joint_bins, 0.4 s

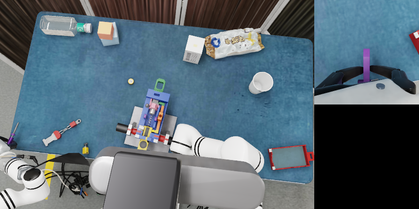R joints 82 -104 16 -71 86 105 8, 274 -314 52, 37 -8 -92, -22 -97 0, 9, tips -10 83 126, -8 117 132, -15 88 81, -33 87 76, -52 92 73. L joints 4 -89 -39 -112 15 97 47, 219 523 47, 32 -7 -94, 20 98 0, 13, tips -7 79 135, -5 117 141, 6 89 89, 23 90 84, 42 97 82. Camera 197 -20 1105, 21 3 -98, 13 -99 0

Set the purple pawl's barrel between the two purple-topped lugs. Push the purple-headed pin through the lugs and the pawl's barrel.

127 129 128 127 128 129 127 0 128 128 128 128 128 128 128 128 128 128 128 128 128 128 128 127 128 128 127 127 129 128 0 128 128 128 128 128 128 128 128 128 128 128 128 128 128 128
